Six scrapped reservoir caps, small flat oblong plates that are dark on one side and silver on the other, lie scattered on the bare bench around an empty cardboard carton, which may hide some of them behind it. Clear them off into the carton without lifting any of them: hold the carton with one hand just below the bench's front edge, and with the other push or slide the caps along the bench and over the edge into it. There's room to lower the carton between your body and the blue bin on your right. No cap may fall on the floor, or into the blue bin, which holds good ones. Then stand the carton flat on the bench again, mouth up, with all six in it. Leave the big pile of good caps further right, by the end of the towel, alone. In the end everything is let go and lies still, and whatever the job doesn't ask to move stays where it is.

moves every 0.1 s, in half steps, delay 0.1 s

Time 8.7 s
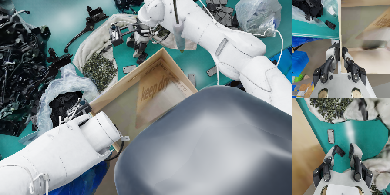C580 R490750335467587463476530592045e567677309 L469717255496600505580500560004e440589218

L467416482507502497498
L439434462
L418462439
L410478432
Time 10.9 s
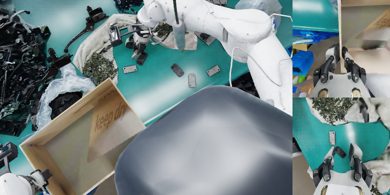C580 R489750334465586462476531592045e568662318 L429698224498600507580497559004e437575168

R509502508e477448514
R507500507
R503500502
hold
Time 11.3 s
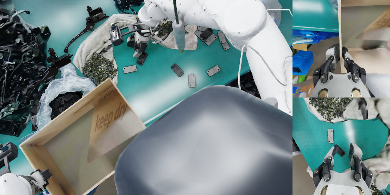C580 R490750336467587464476530592045e564654320 L429698224498600508580497559004e437575168

hold
hold
hold
hold
hold
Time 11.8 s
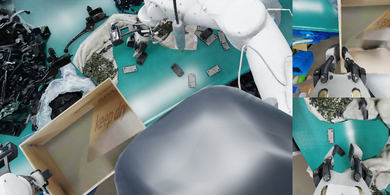C580 R490750336467587463476530592045e564653320 L429698224498600508580497559004e437575168

hold
R500502496
R501504491
R502506489
R501508491
R502508489
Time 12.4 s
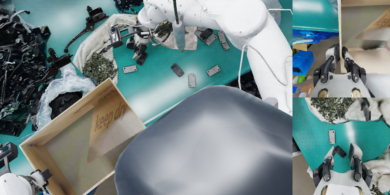C580 R489751334467587463476530592045e565653320 L429698224498600508580497559004e437575168

R503508488
R503508488
R504510490
R505510489
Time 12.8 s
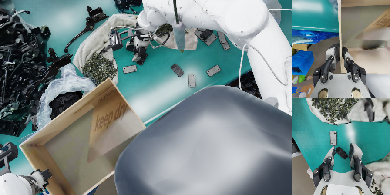C580 R489752332467587463476530592045e565654321 L429698224498600508580497559004e437575168

R504508493
R504506498
R503506499
R503508499
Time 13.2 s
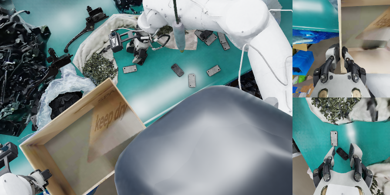C580 R489753331467587463476530592045e566654320 L429698224498600508580497559004e437575168

R503508499
R503508499
R501508498
R501510498
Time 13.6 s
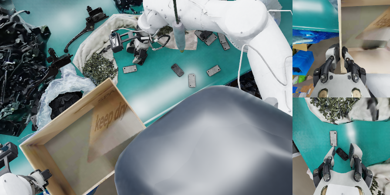C580 R489753331467587463476530592045e565654320 L429698224498600508580497559004e437575168

R501510498
R503508499
R503508499
R503508499
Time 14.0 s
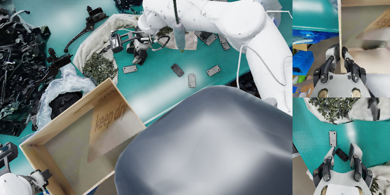C580 R489755331467587463476530592045e565655320 L429698224498600508580497559004e437575168

R500500500
hold
hold
hold
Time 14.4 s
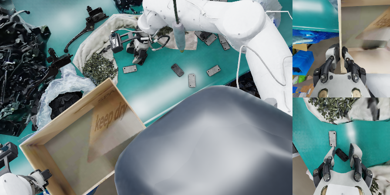C580 R489755331467587463476530592044e565655320 L429698224498600508580497559004e437575168

hold
R509500496
R519498493
R527500491
R530500490
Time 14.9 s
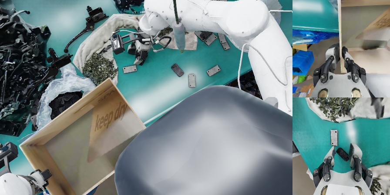C580 R491754329467587463476530592044e567654321 L429698224498600508580497559004e437575168

R535502486
R536502485
R533500481
R533500478
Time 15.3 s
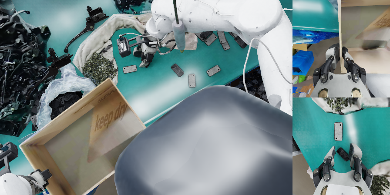C580 R497755326467587463476530592044e574653322 L429698224498600508580497559004e437575168

R529500476
R529502473
R524502473
R522502469
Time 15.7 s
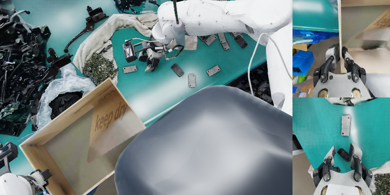C580 R502754322467587464476529593044e580651323 L429698224498600508580497559004e437575168

R517502466500512500500
R513502464500522500500
R511502471497514501500
R506502487
